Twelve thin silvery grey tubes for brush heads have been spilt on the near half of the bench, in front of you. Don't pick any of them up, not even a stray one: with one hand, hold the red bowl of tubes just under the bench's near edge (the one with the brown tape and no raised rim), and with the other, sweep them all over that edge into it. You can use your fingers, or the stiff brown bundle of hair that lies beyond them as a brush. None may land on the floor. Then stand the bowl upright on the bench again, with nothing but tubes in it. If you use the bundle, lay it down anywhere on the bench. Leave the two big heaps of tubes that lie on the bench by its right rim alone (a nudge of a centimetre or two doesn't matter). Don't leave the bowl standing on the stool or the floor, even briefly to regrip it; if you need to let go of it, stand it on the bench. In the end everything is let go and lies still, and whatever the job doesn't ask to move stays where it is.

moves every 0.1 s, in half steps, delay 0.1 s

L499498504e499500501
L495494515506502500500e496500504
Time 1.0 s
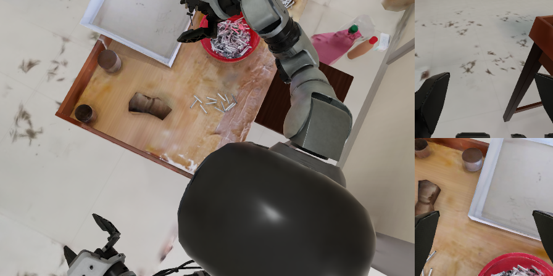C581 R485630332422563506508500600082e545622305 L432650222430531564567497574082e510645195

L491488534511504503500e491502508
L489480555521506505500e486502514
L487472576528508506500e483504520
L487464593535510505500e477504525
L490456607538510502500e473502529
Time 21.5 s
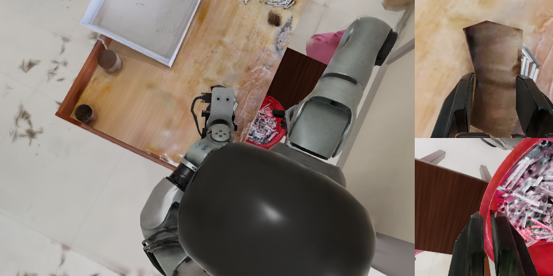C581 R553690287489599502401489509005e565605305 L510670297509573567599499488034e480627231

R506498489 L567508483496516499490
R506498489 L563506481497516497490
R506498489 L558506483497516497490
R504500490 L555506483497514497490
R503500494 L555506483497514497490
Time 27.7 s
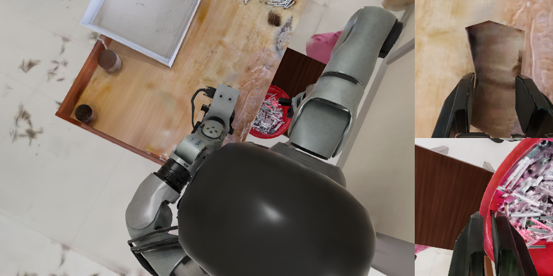C581 R558690294490599500401490509005e564600307 L509666295526576560593499462034e474620231

R499498504 L417486472503494494490
L427488476503494497490
R501500504 L449490485
R500500503 L463494491
R499500504 L484494498
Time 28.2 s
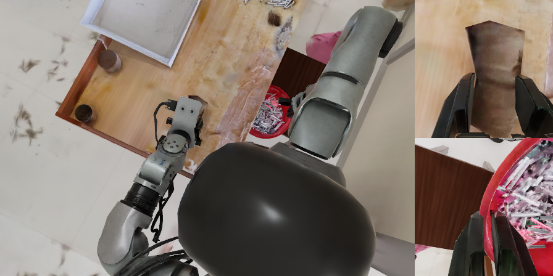C581 R558690294490599500401490509005e564599307 L491665289524575562594497467033e465616221

R499500504 L492496500
R500500503 L496498501
L496498501
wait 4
R504500504 L499502501
R510500507 L499506501
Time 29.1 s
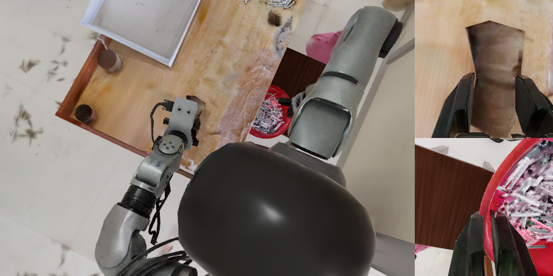C581 R558690295490599501401490509005e564599307 L490665288524575562594497467033e465615220

R522500512 L500514500
R532500513 L503524497
R549500516 L503530497
R561500517 L504530499
R573500515 L504524499
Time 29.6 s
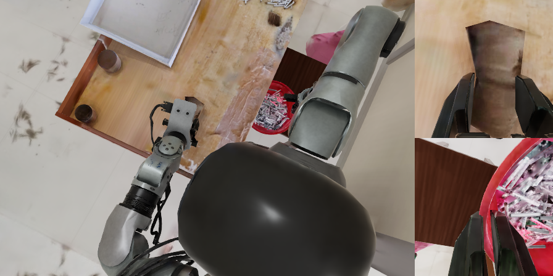C581 R562691298489599501401489509005e565599306 L489668289524574563595497468033e465617219

R579500515 L504518499
R580494511 L506512497
R579486513 L506508497
R569466514 L506506497
R558450514 L506504497
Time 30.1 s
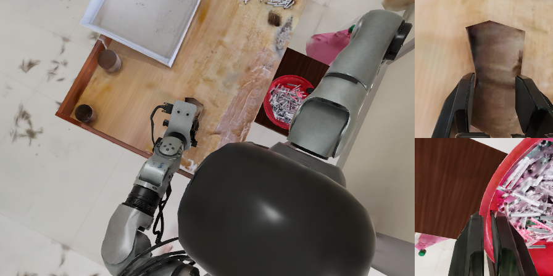C581 R577689301488599502401488509005e567598305 L489670289523574563595498468033e466618220

R544428513 L506504497
R534414512 L507504496
R520408509 L509504497
R511406509 L509504497
R500414520 L509504497
